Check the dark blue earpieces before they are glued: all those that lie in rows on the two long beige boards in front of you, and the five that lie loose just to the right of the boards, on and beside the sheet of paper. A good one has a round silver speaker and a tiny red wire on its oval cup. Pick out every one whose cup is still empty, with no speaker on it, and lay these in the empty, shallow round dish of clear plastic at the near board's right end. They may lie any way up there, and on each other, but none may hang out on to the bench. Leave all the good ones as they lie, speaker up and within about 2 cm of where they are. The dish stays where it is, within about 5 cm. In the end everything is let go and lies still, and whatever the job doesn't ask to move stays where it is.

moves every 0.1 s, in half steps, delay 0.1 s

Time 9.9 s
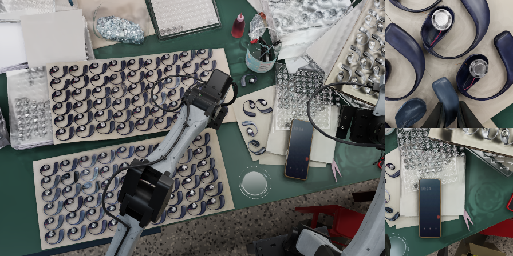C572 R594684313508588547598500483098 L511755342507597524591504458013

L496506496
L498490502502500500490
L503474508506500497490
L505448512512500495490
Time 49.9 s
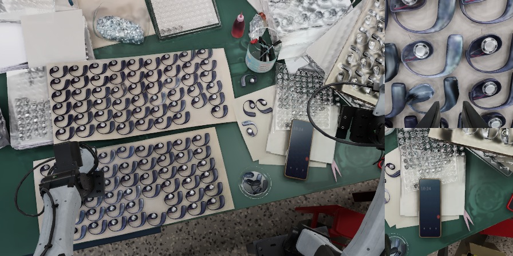C572 R594684313508588547598500482098 L431751289497599516600502509019

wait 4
L500504500496500498500
L500510502
L498516502492500499500
L498520502490500497500
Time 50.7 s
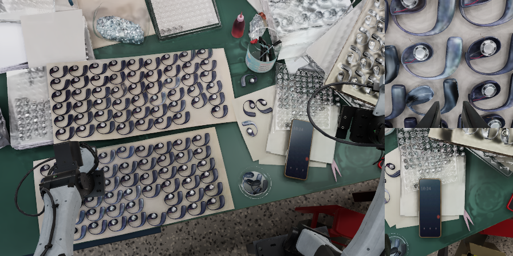C572 R594684313508588547598500482098 L431752289497599516600502509019

L498522502490500497500
L499516506492500497500
L497512508494500499500
L497512510494500499500
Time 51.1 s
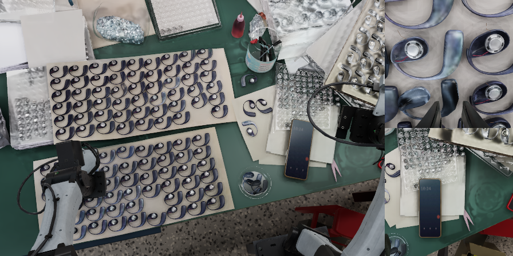C572 R594684313508588547598500482098 L431755288498599511600501509019

L497512510494500499500
L497512510494500499500
L497510510
L497510510494500499500
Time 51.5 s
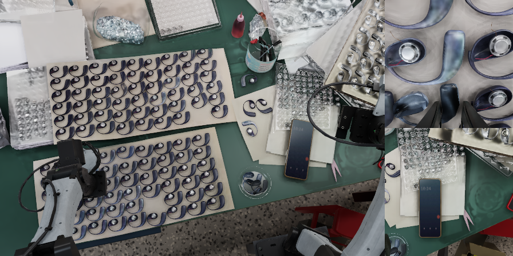C572 R594684313508588547598500482098 L431758288499600507600500509019

L497508510
L497504510
L499502508
L499502508
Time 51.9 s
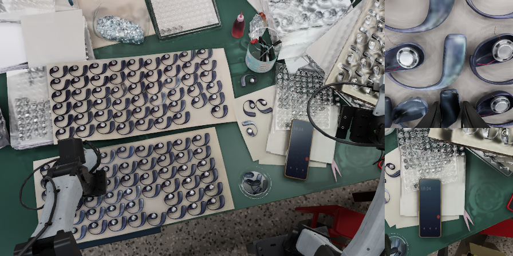C572 R594684313508588547598500482098 L431758288499600507600500509019

L499502508
L497502508
L498502504
hold
hold
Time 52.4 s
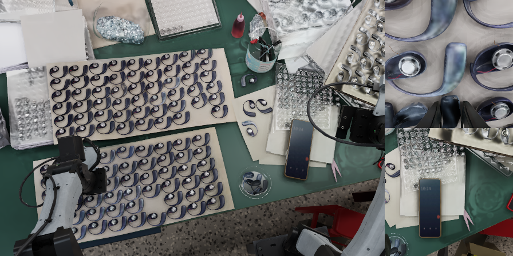C572 R594684313508588547598500482098 L431758289499600506600500509019

hold
L500504498
L500506498
L500504498498500500489
L500504498498500500489
L500506496498500500495
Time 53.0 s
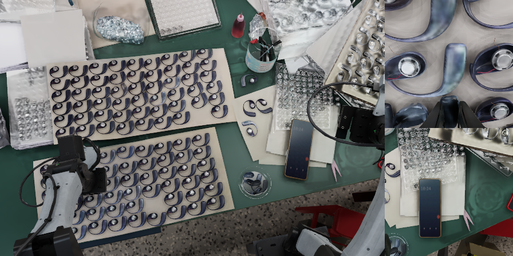C572 R594684313508588547598500482098 L431758289499600506600500509013

L500506496498500500495
L502504498498500498495
L502504498
L502504498
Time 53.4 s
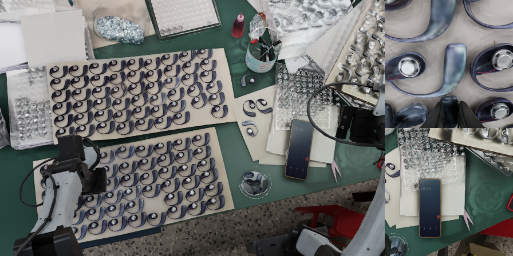C572 R594684313508588547598500482098 L431758289500600505600500509013

L498490502506500501490
L497474506512500503490
L497446510523500506504
L497418514535500509500
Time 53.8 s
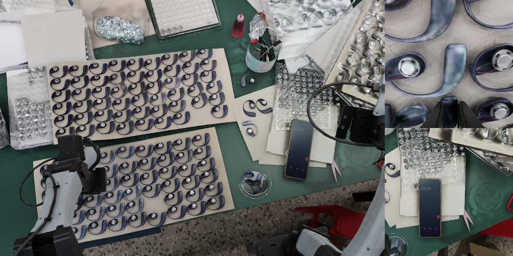C572 R594684313508588547598500482098 L431756290499600509600501509013

L538396514541506508490
L579392510541512508490
L633426503522518502504
L656460495506518497500
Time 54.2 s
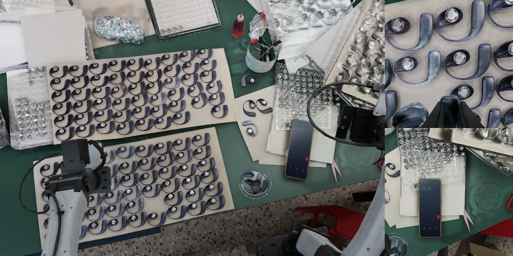C572 R594684313508588547598500483098 L446742293499596527600502497013

L662486490490508497490
L660488497486498501490
L659482507490486505504
L659482507493476507500
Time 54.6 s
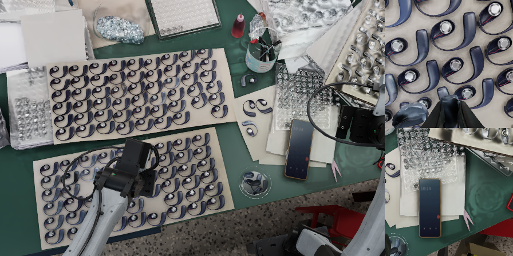C572 R594684313508588547598500483098 L472743291501598519599502487013

L655484505499468508490
L653484505503462510490
L653484503509460507504
L651482503513458505500
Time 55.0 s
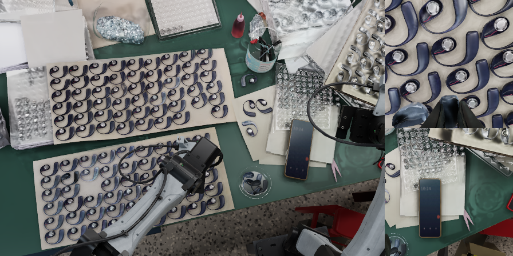C572 R594684313508588547598500483098 L506744292495598517600505496013

L651482503518460500490
L649482504520462498490
L643486504519470492504
L637490507519476490500
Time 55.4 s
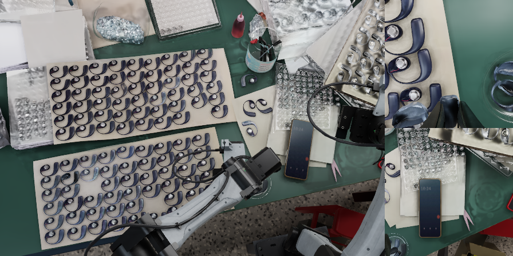C572 R594684313508588547598500483098 L532744292496597524600502507013

L608498512515486490490
L586506516511492493490
L543510510508496499504
L517510506506498503500
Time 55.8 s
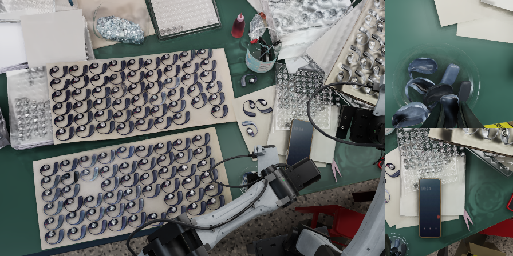C572 R594684313508588547598500483098 L551748292501596528599496510013

L502502502505498506490
L502494502504500504490
L502490504506500503504
L498488504506500503500
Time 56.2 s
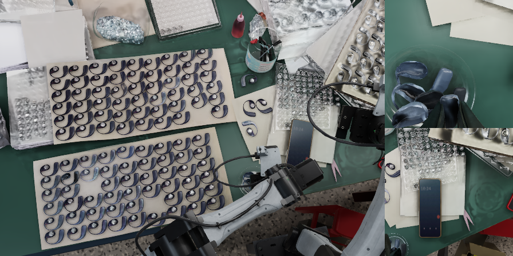C572 R594684313508588547598500483098 L551751292499596527599498511013

L498484504506500501490
L497484506
L497484506506498501504
L497484506
